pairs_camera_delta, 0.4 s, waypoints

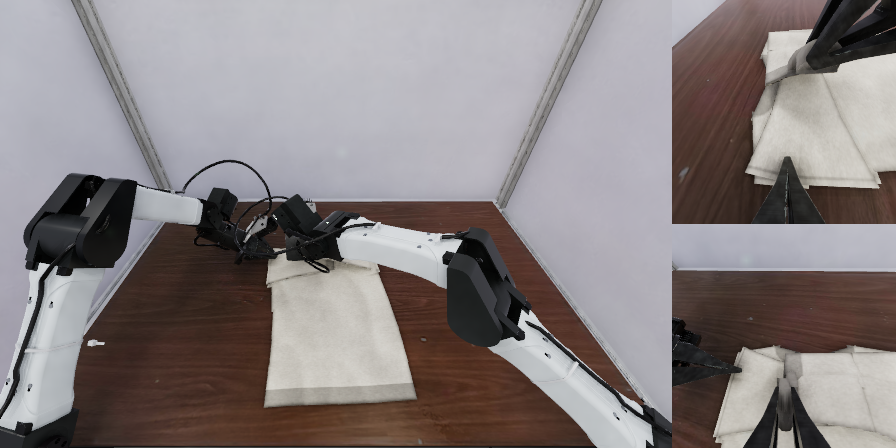R -79 53 724, -20 7 98, 98 -4 21, 11. L -172 85 771, 78 43 45, 10 63 -77, 0. Camera 575, 0 -77 -63

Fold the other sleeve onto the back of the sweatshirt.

R: position x=-2 y=+31 z=+31 rotation rx=+1.5 ry=+0.5 rz=-0.3 grip=+15 | L: position x=-15 y=-31 z=-28 rotation rx=-0.5 ry=-0.4 rz=+0.4 grip=+25
